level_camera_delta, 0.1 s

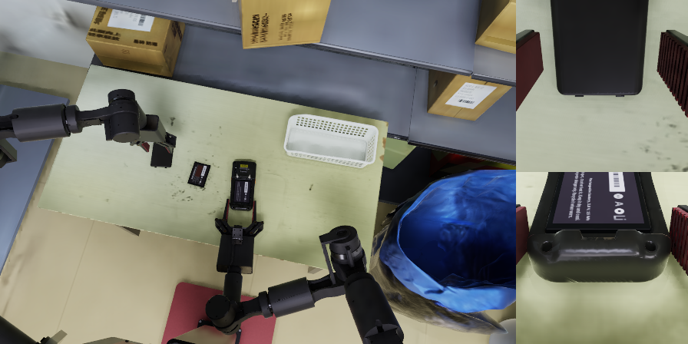R -48 1221 284, 6 39 92, 100 1 -7, 72. L -298 1186 446, 0 100 5, 100 0 -5, 62. Camera 1238, 0 95 30, 100 0 0

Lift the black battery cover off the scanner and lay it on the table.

R500500500500500500490 L507499500500500500499
